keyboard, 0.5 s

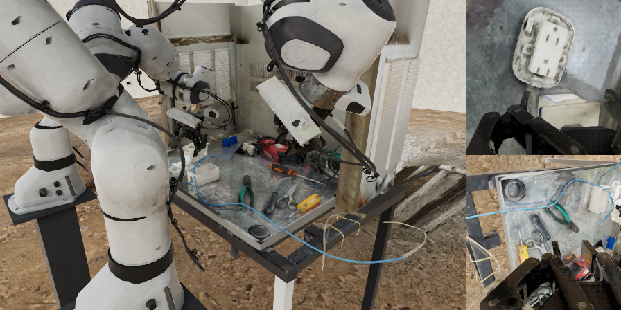R 118 245 667, -24 80 55, -54 -58 61, 32. L -190 473 1198, -27 96 -1, -84 -24 48, 86. Camera 520, 0 37 93, 100 0 0

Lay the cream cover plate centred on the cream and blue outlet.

L> d21 r101 w18 i6 l10 x1
